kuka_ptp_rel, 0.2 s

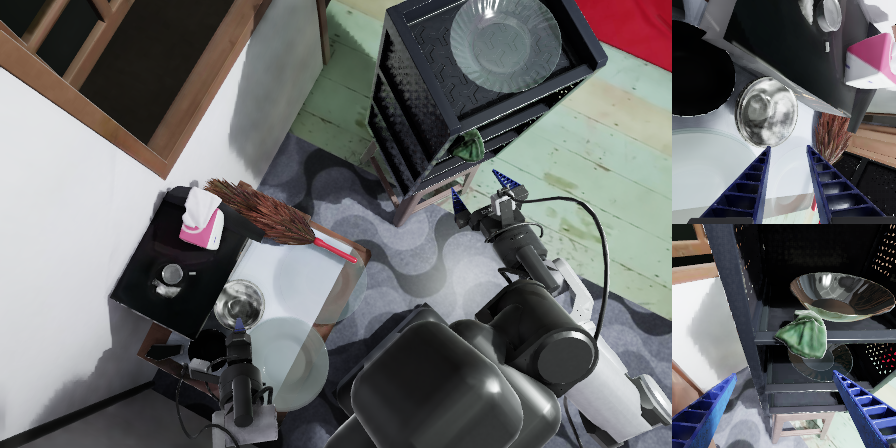R joints 57 -15 -12 -132 -15 4 -76, 212 -441 250, 88 -32 -35, -32 -95 4, 103. L joints 7 46 -22 -126 21 49 -1, 343 192 158, 62 -24 -75, 53 -57 63, 40. Camera 231 -25 1362, 11 -10 -99, -68 -73 0

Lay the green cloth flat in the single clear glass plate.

R: PTP_REL {A1 -0.66, A2 0.98, A3 -1.40, A4 1.27, A5 -0.10, A6 -0.87, A7 0.16}
L: PTP_REL {A1 -3.49, A2 4.33, A3 -1.99, A4 1.08, A5 0.95, A6 -5.41, A7 7.65}
L: GRIP(52.1)
